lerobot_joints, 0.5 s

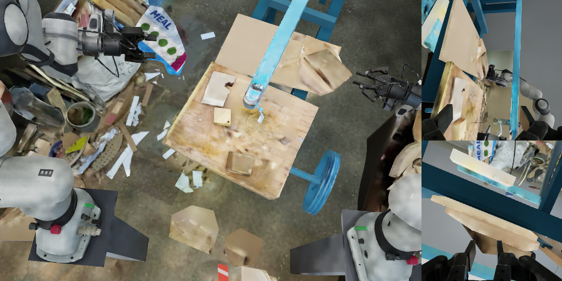R joints -25 64 -4 -96 83 88 -3, 589 -479 -19, 33 94 -8, -88 27 -38, 32. L joints 7 26 -2 -128 -87 101 63, 530 262 158, 14 -97 -18, 3 -18 98, 88. Camera -157 29 1057, 38 3 -92, 8 -100 1
{"right_j1.pos": -25.0, "right_j2.pos": 63.5, "right_j3.pos": -3.6, "right_j4.pos": -96.4, "right_j5.pos": 82.9, "right_j6.pos": 88.2, "right_j7.pos": -3.0, "right_grip.pos": 37, "left_j1.pos": 6.9, "left_j2.pos": 25.6, "left_j3.pos": -2.4, "left_j4.pos": -128.0, "left_j5.pos": -87.1, "left_j6.pos": 101.4, "left_j7.pos": 62.7, "left_grip.pos": 100}

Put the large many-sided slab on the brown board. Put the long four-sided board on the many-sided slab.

{"right_j1.pos": -23.5, "right_j2.pos": 60.2, "right_j3.pos": -5.0, "right_j4.pos": -99.5, "right_j5.pos": 82.1, "right_j6.pos": 90.3, "right_j7.pos": 18.7, "right_grip.pos": 37, "left_j1.pos": 6.9, "left_j2.pos": 25.6, "left_j3.pos": -2.4, "left_j4.pos": -128.0, "left_j5.pos": -87.1, "left_j6.pos": 101.4, "left_j7.pos": 62.7, "left_grip.pos": 100}
